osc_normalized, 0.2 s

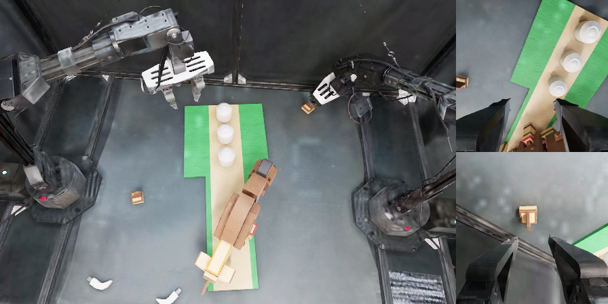R 332 -258 83, 18 19 -97, -70 71 1, 39. L 169 113 252, 0 0 -100, 51 -86 0, 46. Camera -260 -17 867, 44 2 -90, 8 -100 1

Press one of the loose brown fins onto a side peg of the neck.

[0.022, 0.016, -0.081, -0.001, 0.000, 0.013, -0.20, 0.000, 0.000, 0.000, 0.000, 0.000, 0.000, -0.48]
